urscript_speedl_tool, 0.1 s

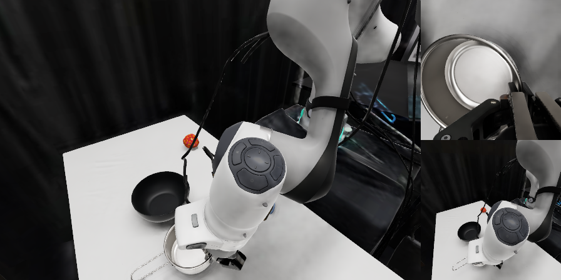R -11 487 237, -18 97 15, 82 23 -52, 6. Camera 533, -2 56 83, 100 3 0

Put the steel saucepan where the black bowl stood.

speedl(in_tool([0.000, 0.000, 0.000, -0.01, 0.02, 0.01]), a=5)
rq_move(255)
